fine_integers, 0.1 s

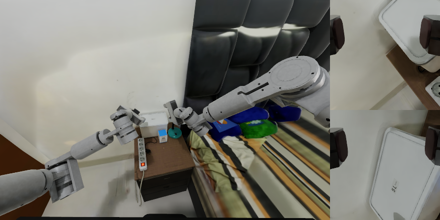R 794 -24 269, 78 15 -61, -54 -32 -78, 101. L 757 223 263, 77 7 -64, -35 -79 -50, 102. Base. Camera 58 1 850, 80 0 -61, 0 -100 0
79432,-2407,26860,-19780,13033,-8388,10100,75662,22287,26261,-24561,7925,-11151,10200,0,0,0

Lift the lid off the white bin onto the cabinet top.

79497,-2500,26783,-19821,13059,-8370,7500,75669,22281,26061,-24535,8041,-11045,7500,-1,-4,7
